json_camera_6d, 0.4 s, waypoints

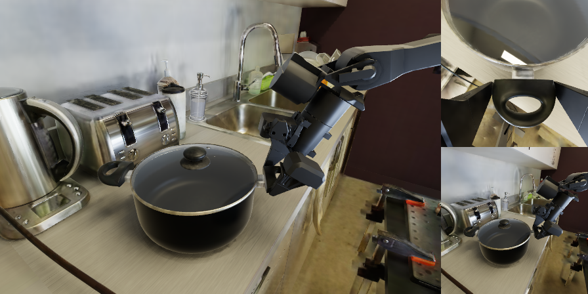R 101 61 484, -49 77 41, 3 -45 89, 80. Camera 376, 1 -89 -45
{"arm": {"position": [0.101, 0.061, 0.484], "rotation": [-0.874, -0.445, -0.197, 0.030, -0.453, 0.891], "gripper": 0.080}}

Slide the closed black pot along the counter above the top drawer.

{"arm": {"position": [0.094, 0.065, 0.481], "rotation": [-0.874, -0.432, -0.220, -0.005, -0.446, 0.895], "gripper": 0.040}}
